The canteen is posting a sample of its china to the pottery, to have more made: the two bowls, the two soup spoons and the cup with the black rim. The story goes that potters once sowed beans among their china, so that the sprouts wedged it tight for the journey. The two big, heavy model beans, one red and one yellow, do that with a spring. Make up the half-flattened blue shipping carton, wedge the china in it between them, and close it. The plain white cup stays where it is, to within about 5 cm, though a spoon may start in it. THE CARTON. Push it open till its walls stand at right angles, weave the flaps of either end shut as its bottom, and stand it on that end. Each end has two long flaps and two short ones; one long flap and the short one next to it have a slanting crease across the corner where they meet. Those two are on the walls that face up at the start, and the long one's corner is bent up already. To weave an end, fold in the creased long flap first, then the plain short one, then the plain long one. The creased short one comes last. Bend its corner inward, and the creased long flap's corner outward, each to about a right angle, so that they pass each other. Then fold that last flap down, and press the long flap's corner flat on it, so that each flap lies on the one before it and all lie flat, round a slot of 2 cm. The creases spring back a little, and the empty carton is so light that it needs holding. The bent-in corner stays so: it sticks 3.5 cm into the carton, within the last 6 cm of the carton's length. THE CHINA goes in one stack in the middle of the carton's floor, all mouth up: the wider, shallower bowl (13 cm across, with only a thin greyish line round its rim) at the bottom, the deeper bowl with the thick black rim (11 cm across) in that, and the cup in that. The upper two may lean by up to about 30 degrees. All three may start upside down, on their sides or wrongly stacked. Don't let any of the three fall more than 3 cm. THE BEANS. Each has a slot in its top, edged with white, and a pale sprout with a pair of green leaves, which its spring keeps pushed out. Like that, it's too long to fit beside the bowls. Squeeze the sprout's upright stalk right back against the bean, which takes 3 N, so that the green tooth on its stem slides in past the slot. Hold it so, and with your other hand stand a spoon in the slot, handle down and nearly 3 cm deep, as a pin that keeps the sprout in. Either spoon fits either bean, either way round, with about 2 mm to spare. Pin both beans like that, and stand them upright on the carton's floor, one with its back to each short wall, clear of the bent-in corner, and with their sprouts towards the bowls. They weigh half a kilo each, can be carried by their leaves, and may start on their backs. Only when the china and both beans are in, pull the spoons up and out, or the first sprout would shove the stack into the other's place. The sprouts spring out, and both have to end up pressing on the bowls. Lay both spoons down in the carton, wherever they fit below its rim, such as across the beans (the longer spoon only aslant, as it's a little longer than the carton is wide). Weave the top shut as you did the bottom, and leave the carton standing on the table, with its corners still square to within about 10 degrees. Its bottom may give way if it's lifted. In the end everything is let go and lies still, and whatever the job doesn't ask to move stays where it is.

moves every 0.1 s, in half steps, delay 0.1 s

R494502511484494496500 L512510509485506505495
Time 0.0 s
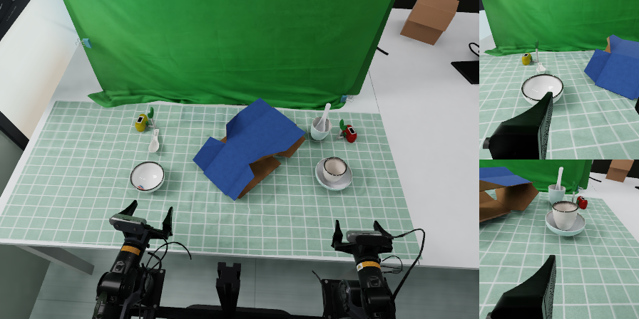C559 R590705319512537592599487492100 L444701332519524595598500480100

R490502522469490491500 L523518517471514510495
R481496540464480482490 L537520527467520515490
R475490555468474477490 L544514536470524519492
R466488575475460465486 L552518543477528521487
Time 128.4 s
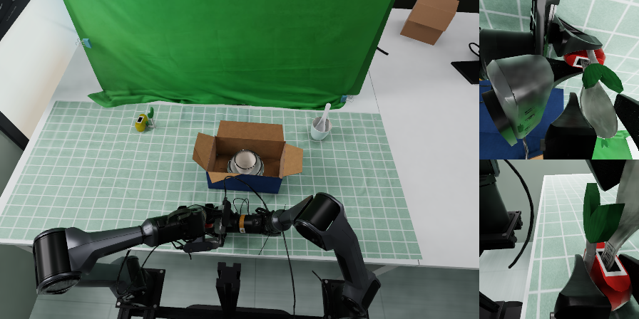C559 R474730328407534514515501599047 L474710330497589546400501492047

R497498501499500502522 L501448485519500477500
R495490502500498504515 L502440484522500476500
R511478500500498504507 L497438484521498478500
R529470496 L495440483521498478500
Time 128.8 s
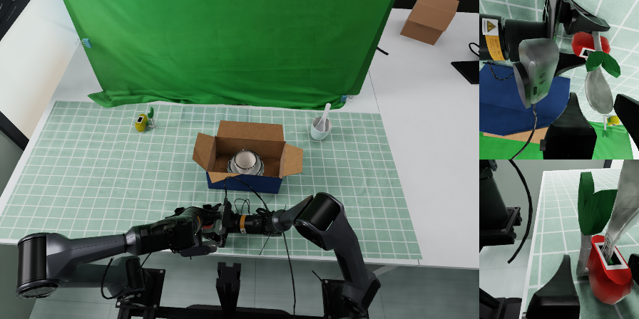C559 R476731328408537514515501599069 L476701327509583556401515495047

R543460494500500506500 L495460490514498484500
R545452493501500509500 L495478496507498492500
R543448493501498509500 L496492500
R541444492502498511500 L496496499
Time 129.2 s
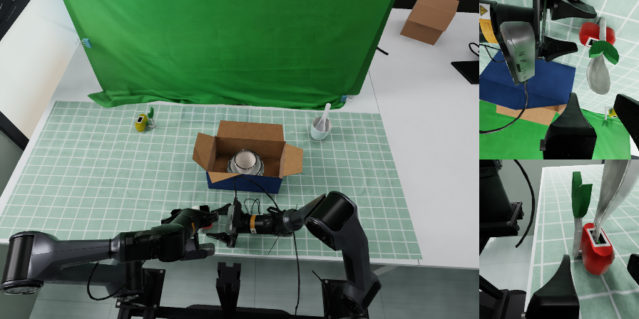C559 R484729327409539514516501599069 L476696326514578560402521495047

R523452496502498511500 L496496499
R503462497500498513500 L496496499
R492470499500498513500 L496496500
R489472500500498511500 L496496500
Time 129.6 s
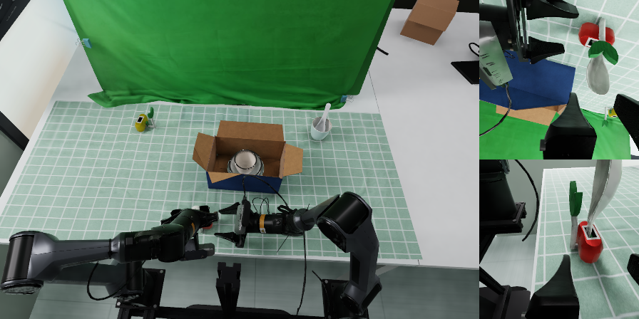C559 R489726326409539514516500599069 L476696326514579560402520495047

R489472500500498511500 L497496501
R489474500500498511500 L496496500
R489474500500498511500 L496496500
R489474502500498511500 L497496501
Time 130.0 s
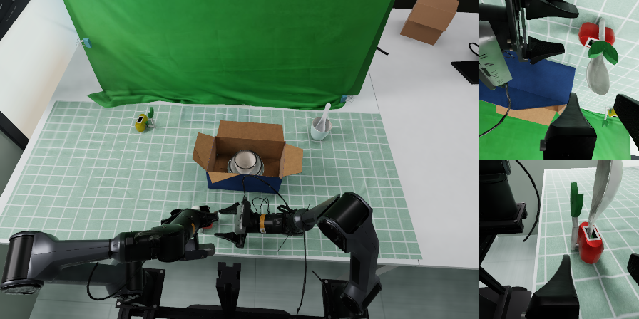C559 R489725326409539514515500599069 L476696326514579560402520495047

R489474502500498511500 L496496500
R489474502500500511500 L496496500
R489474502500500511500 L496496500
R489474502500500511500 L496496500
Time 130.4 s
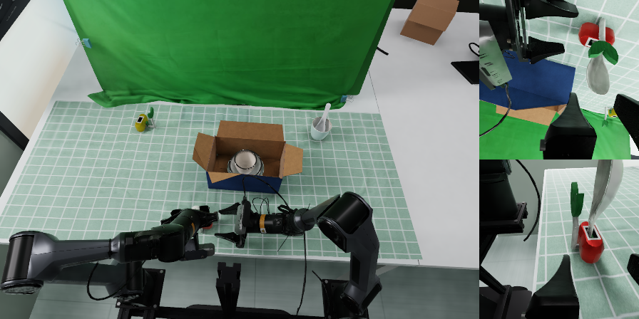C559 R489725326409539514515500599069 L476696326514579560402520495047

R489474502500498511500 L496496500
R489474502500498511500 L497496501
R489474502500500511500 L498498499
R489474502500500511500
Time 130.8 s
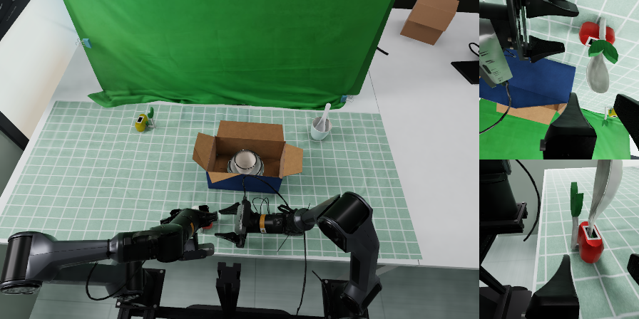C559 R489725326409539514515500599069 L476696326514578561402521495047

R489474502500500511500
R489474500500498511500
R487474500500498511500
R487474501500498511500 L489492517500484477507
R489474502500500511500 L479486533500468453507
R489474502500500511500 L469490550501452441510
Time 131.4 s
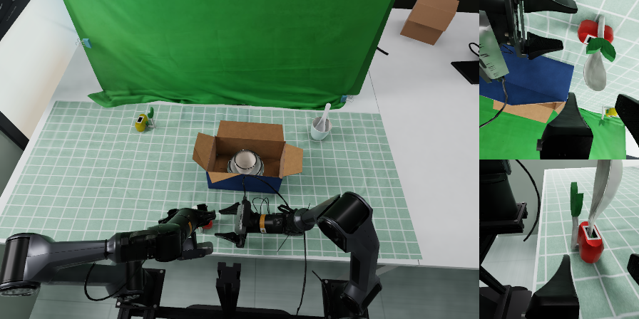C559 R489725326409539514515501599069 L472695328515577562405529487054

R489474502500500511500 L470494557502446437507
R486440497524506498494 L465500566503442439509
R487406495547514483494 L462504569503438441506
R489404490550518467488 L458510574502436443508
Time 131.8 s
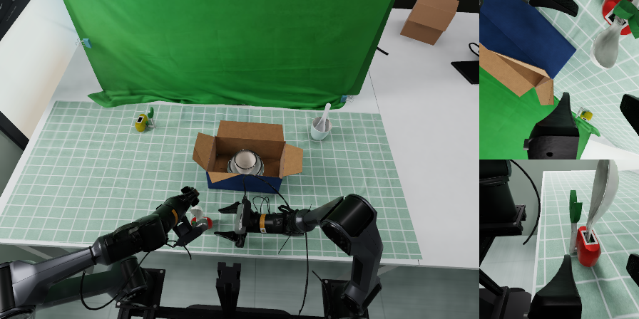C559 R488718326410539520518489598064 L464696338516571569430557457065

R495424490539522457488 L456512578501436445506
R498446489517520455488 L452518583501436445508
R493452489500518455488 L451522586500438447506
R488462487477510459488 L447530591499438444508
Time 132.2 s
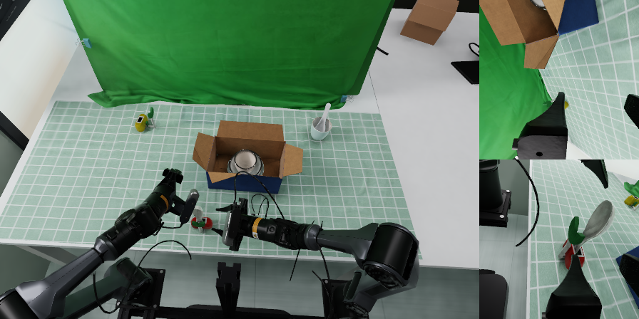C559 R488709324426556537521468592045 L454698351508566575471573438075

R484470481461506462488 L446532595500440442506
R473490475442494468488 L444534599502442437509
R463504473431486472488 L445532601505444436506
R470510483451486484492 L443528607509448431509
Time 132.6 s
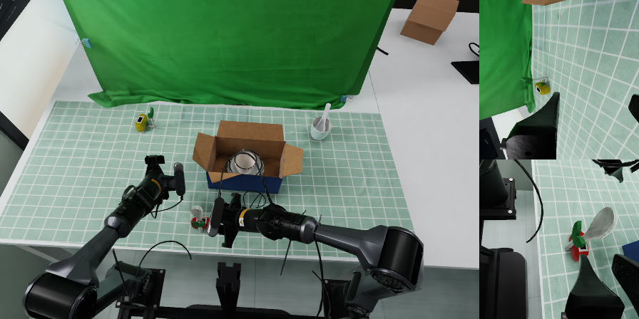C559 R485706322441579519517489598027 L443706366501567574517573434086

R481506487472492494500 L443524613512450428506
R489498496491496501500 L442524617514454426509
R490494503 L439524618517456425506
R490492505 L440526621520460424505
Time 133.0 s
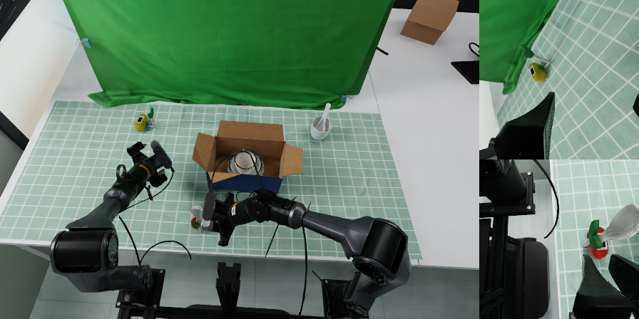C559 R484708319444582507513500599025 L432713383503564577561560448097

R490492505 L440526623523462421500
R490492505 L439526625528466419500
R490492505 L437524624531470417500
R490492505 L443520626535476417500
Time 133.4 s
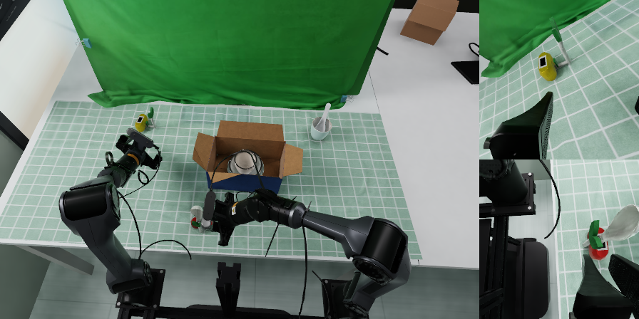C559 R484708319444582507512500599025 L422722401511553584590531469099

R490492505 L446518627539482418500
R490492505 L467504588529490445500
R490492505 L483492545520496469500
R492494504 L493484519511498487500
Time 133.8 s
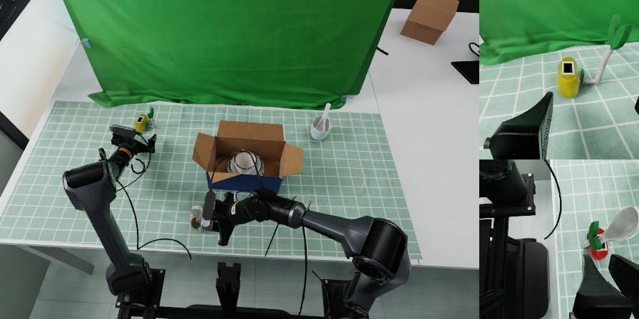C559 R483707320443582507513500599025 L416727416518538591598503479099

R495496502 L495482513508498495500
L494486511508498496500
L495488509508500496500
L495488509508500496500
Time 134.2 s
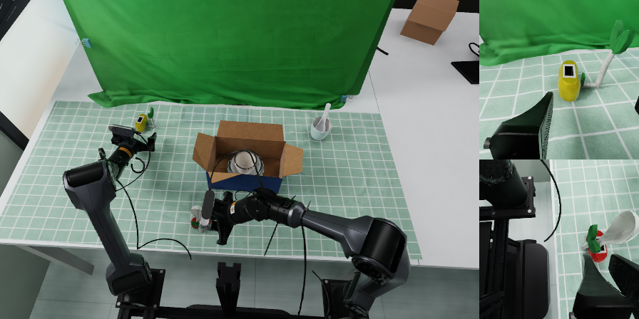C559 R483707320443582507513501599025 L416726416519536591598502479099

L495488509508498496500
L495486509508498496500
L495488509508500496500
L495488509508500496500
L493488508508498496500
L493488508507498498500
L493488508507498498500
R495508502 L493488508507498498500
R488518504 L493488508508498496500
R483524505 L493488508508498496500
R481524506 L493488508508498496500
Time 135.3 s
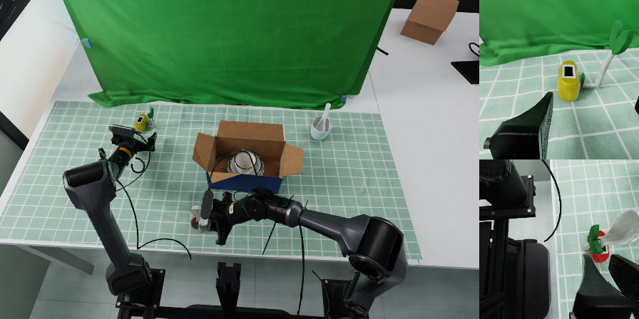C559 R482710320444583505513502599025 L416726416519536591598502479099

R476520508504498501500 L493488508507498498500
R476518508 L493488508507498498500
R474518507 L493490508
R475520505 L493490508
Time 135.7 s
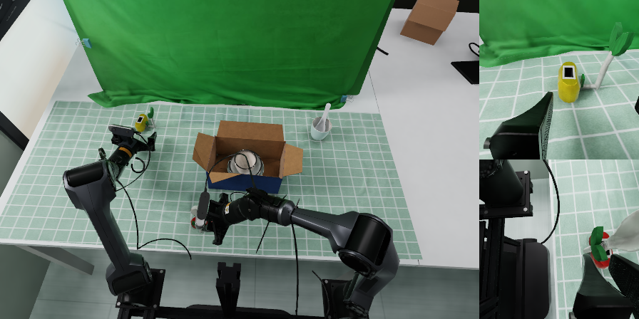C559 R480714321444583505512502599025 L416726416519536592598501479099

R481512506 L493490506
R488502504505498504500 L493490506
R492496504505498504500 L493492506
R492494504 L493490506
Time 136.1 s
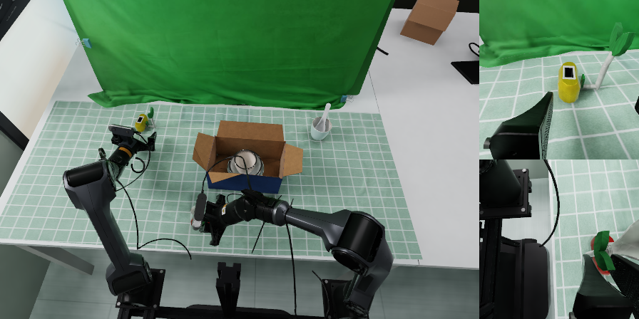C559 R478716321444583505511502599025 L416726416519536592598501479099

R493496502 L493490506
R495496502 L493492506
R494496504 L493492506
R495496502 L493492506
R495496502 L493490506
R495496502 L493490506
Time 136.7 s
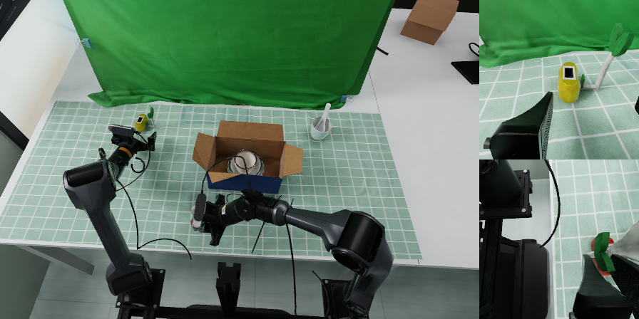C559 R478716321444583505511502599025 L416726417519535592598501480099

R495496502 L495492507
R495496502 L496494505
R495496502 L496494505
R497498501 L496494505
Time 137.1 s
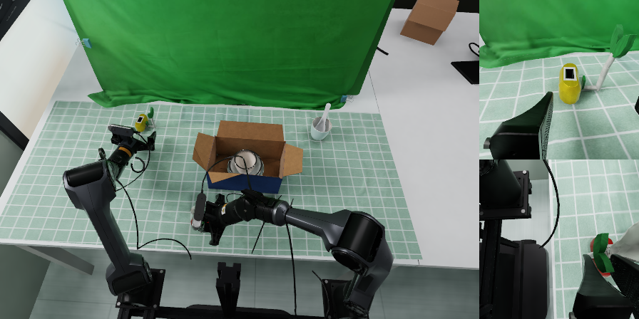C559 R478716322444582505511501599025 L416726417519535592598501480099

R497498501 L496494505
R497498501 L496494505
L496494505
R497498501 L496494505
R497498501 L497494503
L497496501
hold
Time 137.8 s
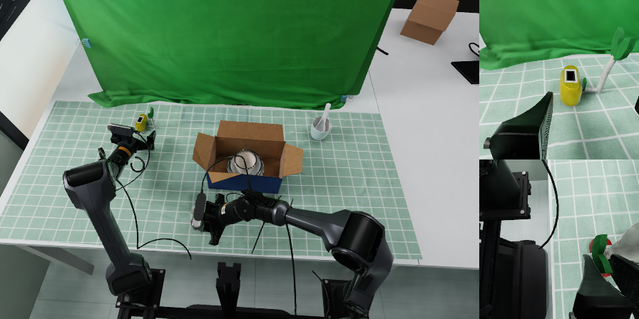C559 R477716322443582506511501599025 L416725417518534592598501480099

hold
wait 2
R500500500500500500490
R501500503500500500490
R501500503500500500480
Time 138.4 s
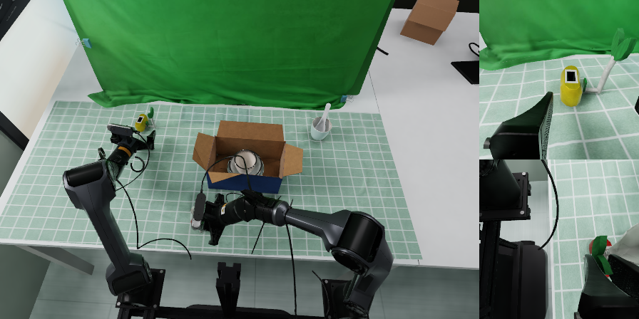C559 R477716322443582506511500599016 L415725417518533592598501480099

R501500503500500500484
R501500503500500500494
R501500503500500500494
R499500502500500500494
R500482500
R500464500
R502468501
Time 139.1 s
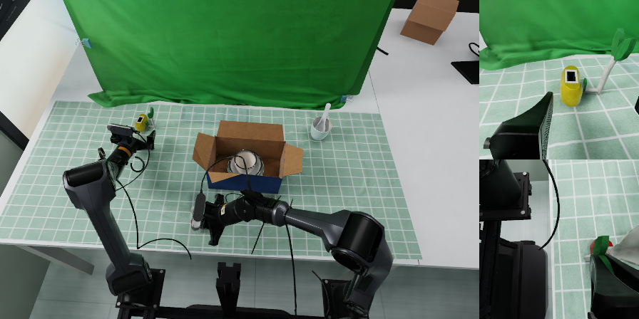C559 R477716322443582506511501599007 L415725417518533592598501480099

R499470502
R497470503
R496472505
R496472505
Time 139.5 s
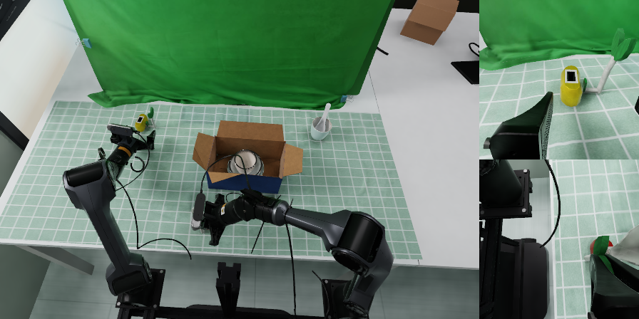C559 R478715321445583505511501599007 L415725417518533592598501480099

R496470505
R496470505
R496472505
R494472504
R494470504
R496472505
R496472505
R494472504
R494470504
R494472504
R496472505
R496472505
R496472505
R494470504
R494472504
R494472504
R493472506502502505494
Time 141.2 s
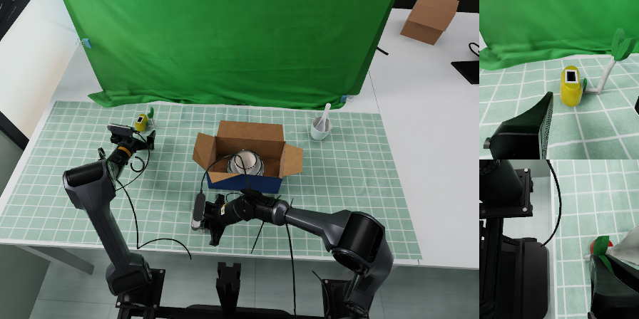C559 R478715321445583504511502599007 L415725417518533592598501480099

R493472506502502505494
R493474506502500505493
R493474506504500506494
R493474506504500506494
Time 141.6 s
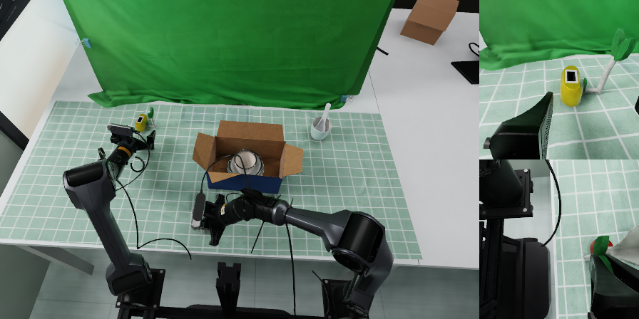C559 R478715321445584504511503599007 L415725417518533592598501480099

R493474506504500506494
R493474506504500506494
R493474506504500506494
R493474506504500506494
R493474506504500506494
R493476508504500506494
R492480510504500506494
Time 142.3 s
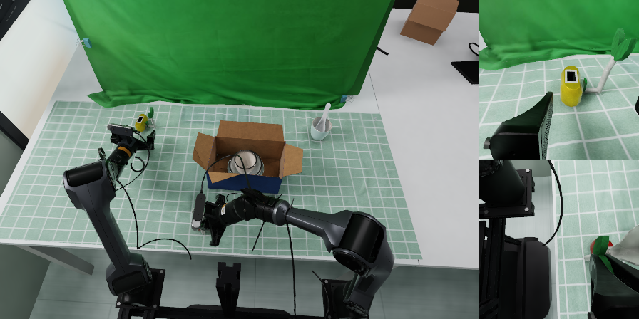C559 R478714320445584503511503599007 L415725417518533592598501480099

R492482510505500504494
R494484511505500504494
R494484511504502506494
R495486509504502506494
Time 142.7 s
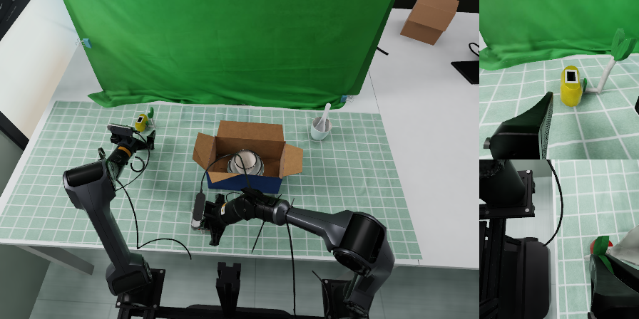C559 R478714320445584503510503599007 L415725417518533592598501480099

R495486509504502506494
R495486509504502506494
R495486509505502504494
R495488509505502504494
R495488509504502506494
R493488508504502506494
R493488508504502506493
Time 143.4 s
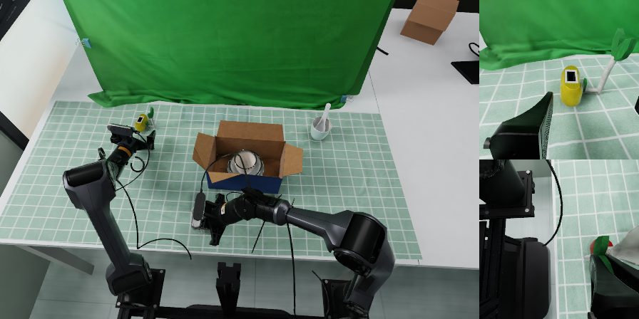C559 R478714320445584504510502599007 L415725417518533592598501480099

R515442506507508511494
R535398502509514516494
R552366509509522521494
R561356518511528523494
R570364530509534522494
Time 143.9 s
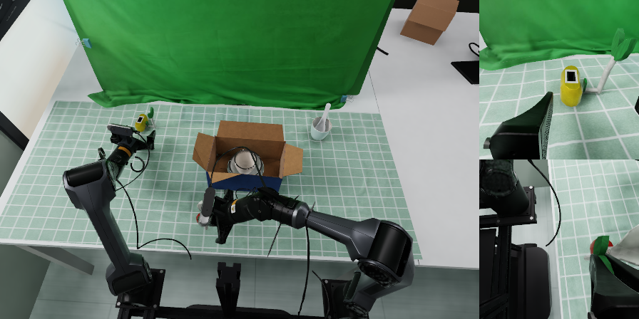C559 R485696320439578512519500598007 L415725417518533592598501480099

R573372538508540520494
R578378548506546519494
R579378557506550519494
R581378570507556522494
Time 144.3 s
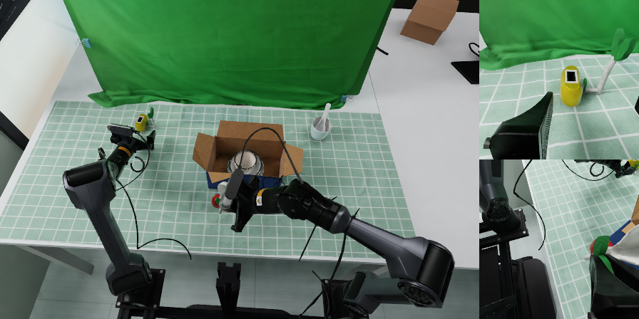C559 R498677325438573527542502591007 L415725417518533592598501480099

R582376577506562524494
R584386589504570525494
R587394598502576524494
R586416607501580522494
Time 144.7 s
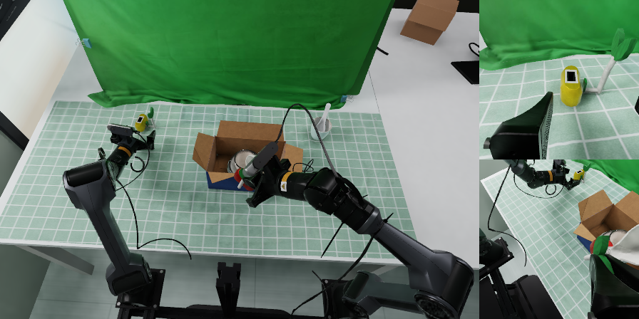C559 R512661338446568549572508569007 L415725417518533592598501480099

R584434612499582519494
R574472617495582513494
R566506622491582507494
R548552618488574498494
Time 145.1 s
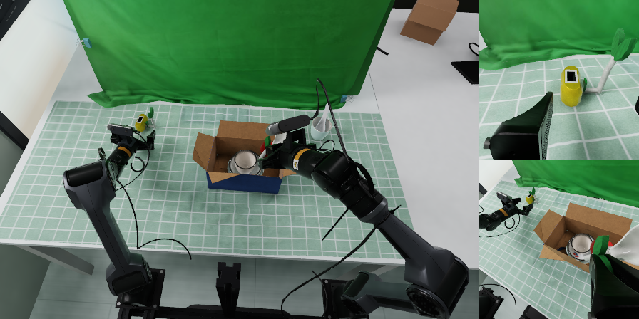C559 R526655354469569566595516528007 L415725417518533592598501480099

R536582611486566491494
R518604596487550484494
R506616583486540480494
R503574556493522485494
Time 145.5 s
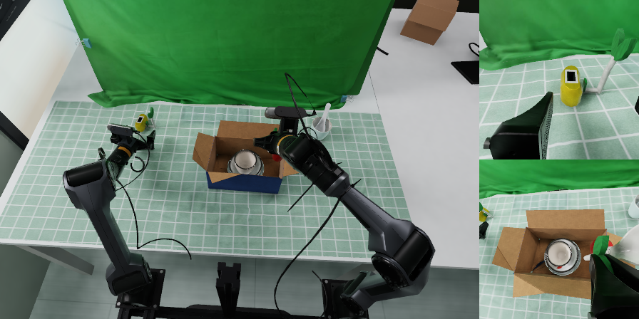C559 R529673369496578562599509494007 L415725417518533592598501480099

R505530534501510492494
R506494519506504496494
R509482516510502497494
R509484516508502496494
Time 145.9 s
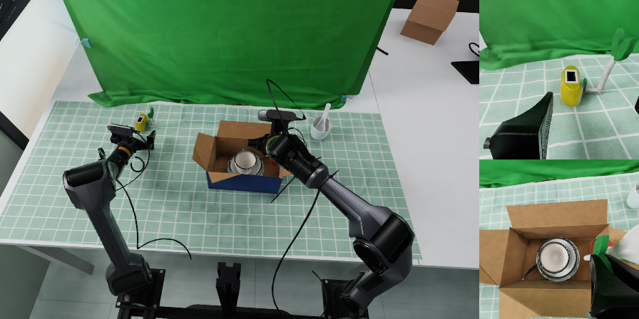C559 R528679371501580560599507490007 L415725417518533592598501480099

R510488514508500495494
R510488514508500495494
R510488514508500495494
R508488514508500496494
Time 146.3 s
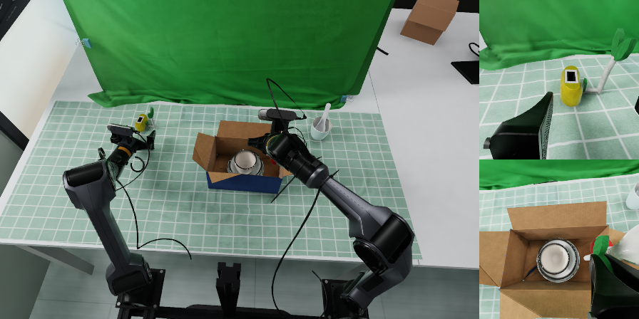C559 R529679371501580560599507490007 L415725417518533592598501480099

R508488512506500496494
R508490512506500496494
R508490512506500496494
R508488512506500496493
R508488514508500496494
R508490512506500496494
R508490512506500496494
R508488514506500496494
R508488512506500496494
R508490512506500496494
R508490512506500496494
R508490512506500496494
R508490512506500496494
R508490512506500496494
R508490512506500496494
R507492511506500496494
R505492510506500496494
R502494507
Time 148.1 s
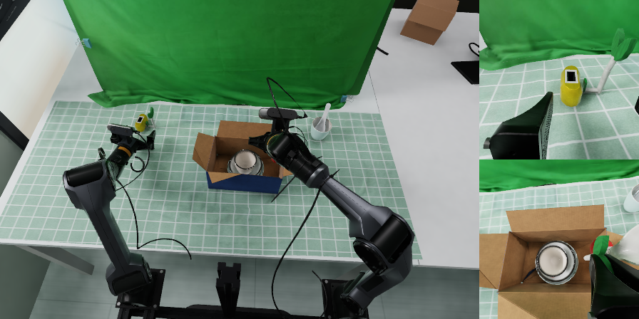C559 R530678372502579562599505489007 L415725417518533592598501480099

R500496504
hold
hold
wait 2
R498512506496500499494
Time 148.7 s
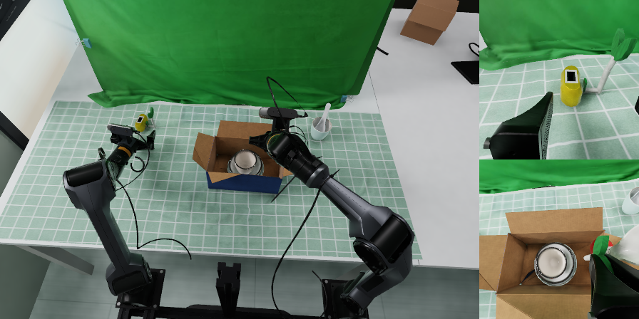C559 R530677373503578562599505490007 L415725417518533592598501480099

R495526507492500497494
R497538508488500493494
R496548505484500492494
R500558500488500493494
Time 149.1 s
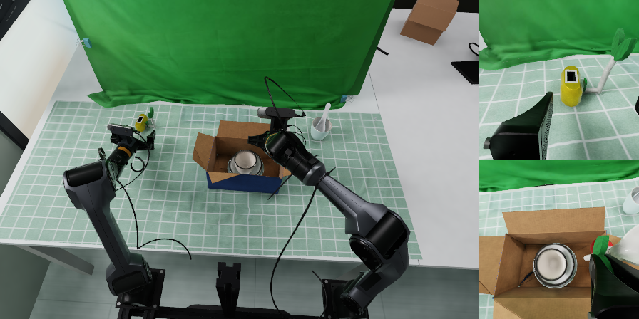C559 R529681374505580560599502489007 L415725417518533592598501480099

R503566497491500497494
R506572496
R504574500
R506574502
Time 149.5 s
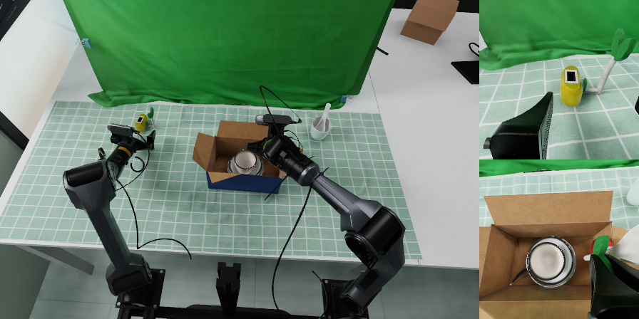C559 R530691373506582556599500489007 L415725417518533592598501480099

R506572502
R504566501
R502562501
R502558501
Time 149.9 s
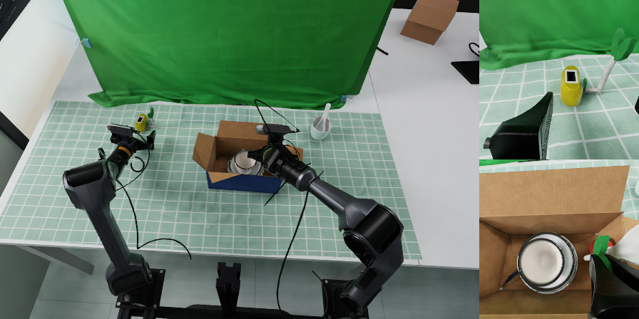C559 R531700374506582557599501489007 L415725417518533592598501480099

R503558499
R503558499
R503558497
R503550497
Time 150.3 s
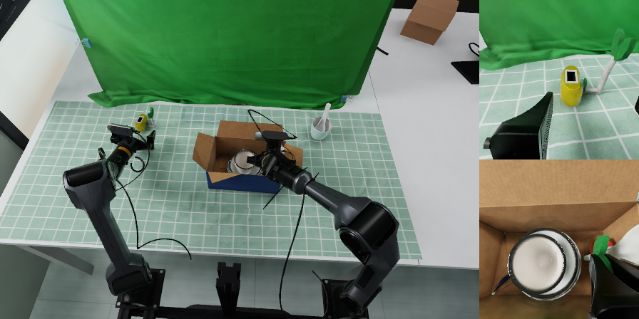C559 R530709374505582557599501489007 L415725417518533592598501480099

R506544496
R506538496
R507536494
R507536494
